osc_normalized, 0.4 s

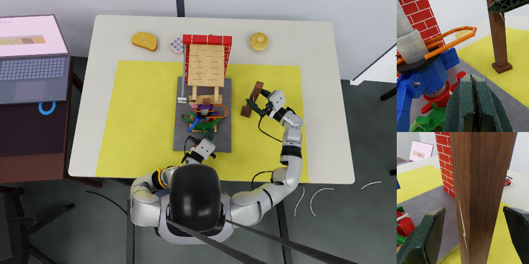R 400 -209 162, 69 71 -15, 72 -70 0, 54. L 275 -58 135, 87 -49 -9, -49 -83 -27, 0. Camera -5 0 1024, 30 -1 -96, 0 -100 1

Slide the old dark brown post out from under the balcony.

[-0.154, -0.157, 0.040, -0.006, 0.001, 0.000, -0.39, 0.000, 0.000, 0.000, 0.000, 0.000, -0.014, 0.40]
